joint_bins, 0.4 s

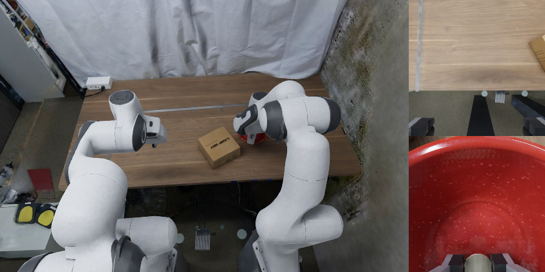R joints -1 32 1 -125 -3 156 -22, 548 -252 31, -2 -2 -100, 94 -35 -1, 23. L joints 0 -39 0 -158 1 121 46, 336 252 318, 4 2 -100, -2 -100 -2, 78. Camera -179 36 1125, 55 -2 -83, -7 -100 -2

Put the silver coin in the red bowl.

128 129 128 127 128 131 127 128 128 128 128 128 128 128 128 255
